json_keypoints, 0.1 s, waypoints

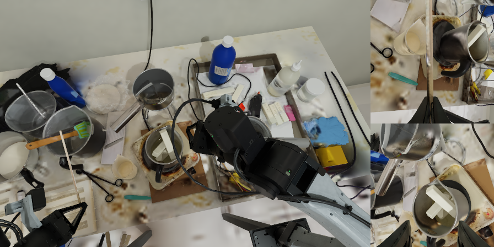R 338 -63 304, 60 35 -72, -16 -83 -54, 42. L 215 257 249, 54 -47 -70, 15 -76 63, 4. Camera 180 4 794, 35 -8 -93, -20 -98 1
{"right": {"points": [266.1, -105.1, 390.6, 342.9, -37.4, 320.8, 333.1, -88.9, 287.6]}, "left": {"points": [150.7, 313.8, 333.5, 216.9, 248.3, 256.9, 213.2, 266.5, 241.8]}}

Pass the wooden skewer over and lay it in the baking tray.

{"right": {"points": [294.4, -117.1, 430.9, 364.5, -49.8, 354.6, 348.4, -96.1, 321.8]}, "left": {"points": [157.4, 279.8, 331.8, 217.3, 208.0, 255.9, 216.7, 224.4, 242.8]}}
